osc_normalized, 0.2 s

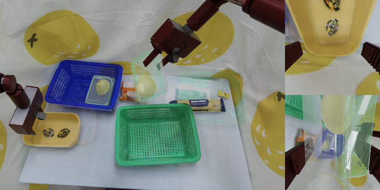R 514 -34 363, -23 61 -76, -37 67 65, 65. L 359 450 138, -1 21 -98, -100 0 1, 92. Camera 64 -19 890, 52 3 -86, 6 -100 0

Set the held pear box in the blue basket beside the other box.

[0.004, 0.028, -0.061, 0.050, 0.176, -0.167, 0.46, 0.000, 0.000, 0.000, 0.000, 0.000, 0.000, -0.99]
